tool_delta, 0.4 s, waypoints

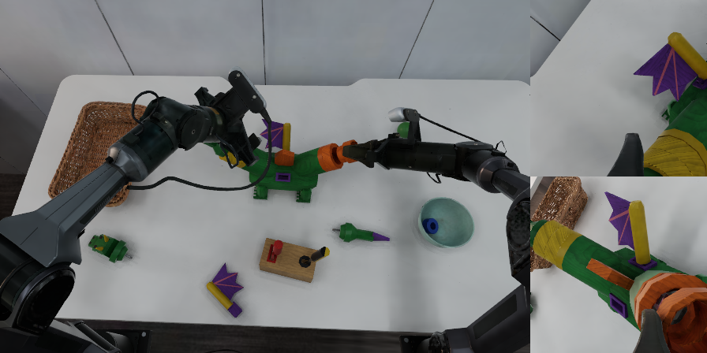R 174 679 396, -80 47 38, 60 66 45, 46. L -57 593 402, 35 79 51, 58 24 -78, 70. Camera 855, -2 90 44, 100 3 0

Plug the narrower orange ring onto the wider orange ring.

R499499506501500500454 L500500500500500500501
